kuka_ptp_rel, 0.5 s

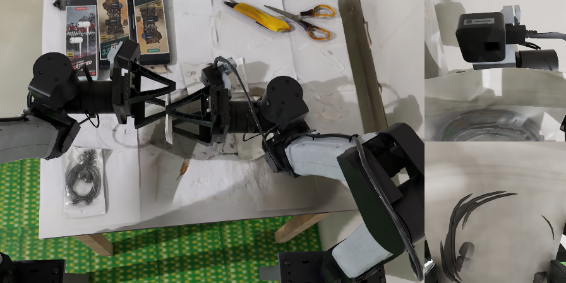R joints 28 102 34 66 -62 90, 261 -4 181, 0 100 -1, -2 -1 -100, 72. L joints -24 107 41 64 66 -89, 298 8 181, 0 -100 -1, 0 -1 100, 92. Camera 2 -5 849, 31 -9 -95, -3 -100 8

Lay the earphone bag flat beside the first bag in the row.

R: GRIP(67.6)
L: PTP_REL {A1 0.02, A2 0.31, A3 -0.02, A4 0.30, A5 0.05, A6 0.05}
L: GRIP(77.7)
